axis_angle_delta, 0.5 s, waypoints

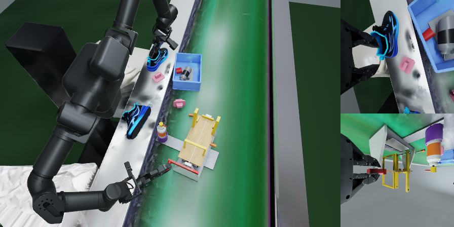R 354 -215 171, 72 69 0, -1 0 100, 20. L 57 536 171, -35 -2 -94, -26 -96 12, 60. Camera 441 -513 1197, -13 50 -86, 97 24 -1

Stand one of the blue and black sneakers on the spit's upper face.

right position: 0.0 0.0 0.0; rotation: 0.91 0.42 -0.03 0.1; gripper: 0.0
left position: -0.7 0.6 -0.1; rotation: -0.22 0.74 -0.63 0.8; gripper: 6.0
